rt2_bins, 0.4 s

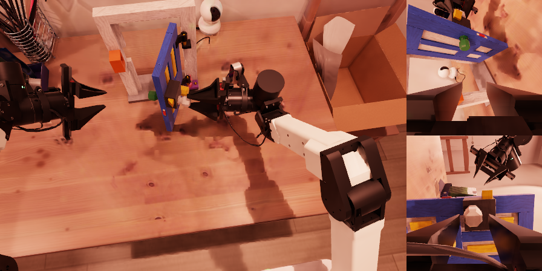R 491 -34 194, 13 99 3, 4 -3 100, 38. L 511 181 222, 38 -74 -55, -50 34 -80, 36. Camera 152 -4 752, 40 -7 -91, -16 -99 0

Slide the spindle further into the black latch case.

0 128 127 128 127 128 128 133 113 161 137 152 99 127 150
